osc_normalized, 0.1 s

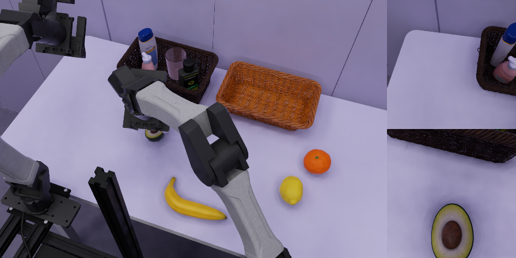R 289 119 91, 50 11 -86, 23 -97 0, 74. L 340 359 254, 68 12 -72, 17 -99 0, 72. Camera -271 -223 982, 55 21 -81, 35 -94 -1

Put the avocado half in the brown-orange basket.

[-0.003, -0.003, -0.051, 0.000, 0.000, 0.000, -1.00, 0.000, 0.000, 0.000, 0.000, 0.000, 0.000, -1.00]
